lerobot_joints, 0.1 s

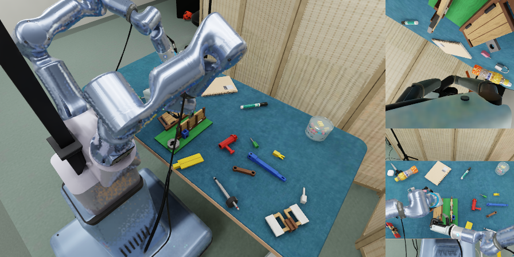R joints 88 -72 -6 -120 -56 42 -119, 319 41 191, 88 6 -47, -30 84 -46, 26, tips -6 72 133, -4 121 140, -12 86 85, -30 85 81, -49 91 78. L joints -84 -73 -44 -86 -86 63 171, 354 110 187, -40 57 -72, 52 -50 -69, 21, tips -8 72 134, -6 118 141, 5 86 86, 23 87 81, 41 93 79. Camera -130 -521 780, 49 47 -73, 68 -73 0
{"right_j1.pos": 88.0, "right_j2.pos": -72.0, "right_j3.pos": -5.5, "right_j4.pos": -120.1, "right_j5.pos": -56.1, "right_j6.pos": 41.6, "right_j7.pos": -119.0, "right_grip.pos": 26, "right_thumb_x.pos": -5.7, "right_thumb_y.pos": 71.9, "right_thumb_z.pos": 133.2, "right_index_x.pos": -4.2, "right_index_y.pos": 121.3, "right_index_z.pos": 140.0, "right_middle_x.pos": -12.1, "right_middle_y.pos": 86.0, "right_middle_z.pos": 85.2, "right_ring_x.pos": -30.1, "right_ring_y.pos": 85.5, "right_ring_z.pos": 80.6, "right_little_x.pos": -49.2, "right_little_y.pos": 91.0, "right_little_z.pos": 77.9, "left_j1.pos": -84.4, "left_j2.pos": -72.6, "left_j3.pos": -44.2, "left_j4.pos": -85.7, "left_j5.pos": -86.0, "left_j6.pos": 63.4, "left_j7.pos": 170.6, "left_grip.pos": 21, "left_thumb_x.pos": -7.8, "left_thumb_y.pos": 72.3, "left_thumb_z.pos": 133.5, "left_index_x.pos": -6.0, "left_index_y.pos": 118.3, "left_index_z.pos": 140.5, "left_middle_x.pos": 4.7, "left_middle_y.pos": 86.0, "left_middle_z.pos": 85.6, "left_ring_x.pos": 22.6, "left_ring_y.pos": 87.0, "left_ring_z.pos": 81.0, "left_little_x.pos": 41.2, "left_little_y.pos": 93.4, "left_little_z.pos": 78.5}

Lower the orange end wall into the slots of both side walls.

{"right_j1.pos": 99.3, "right_j2.pos": -71.7, "right_j3.pos": -5.6, "right_j4.pos": -118.0, "right_j5.pos": -48.5, "right_j6.pos": 35.3, "right_j7.pos": -121.3, "right_grip.pos": 32, "right_thumb_x.pos": -5.7, "right_thumb_y.pos": 72.3, "right_thumb_z.pos": 133.0, "right_index_x.pos": -4.1, "right_index_y.pos": 120.8, "right_index_z.pos": 139.9, "right_middle_x.pos": -12.1, "right_middle_y.pos": 85.9, "right_middle_z.pos": 85.2, "right_ring_x.pos": -30.1, "right_ring_y.pos": 85.5, "right_ring_z.pos": 80.6, "right_little_x.pos": -49.2, "right_little_y.pos": 91.0, "right_little_z.pos": 77.9, "left_j1.pos": -84.4, "left_j2.pos": -72.6, "left_j3.pos": -44.2, "left_j4.pos": -85.7, "left_j5.pos": -86.0, "left_j6.pos": 63.4, "left_j7.pos": 170.6, "left_grip.pos": 0, "left_thumb_x.pos": -7.8, "left_thumb_y.pos": 72.0, "left_thumb_z.pos": 133.6, "left_index_x.pos": -6.0, "left_index_y.pos": 118.1, "left_index_z.pos": 140.5, "left_middle_x.pos": 4.7, "left_middle_y.pos": 86.0, "left_middle_z.pos": 85.6, "left_ring_x.pos": 22.6, "left_ring_y.pos": 87.0, "left_ring_z.pos": 81.1, "left_little_x.pos": 41.2, "left_little_y.pos": 93.4, "left_little_z.pos": 78.5}
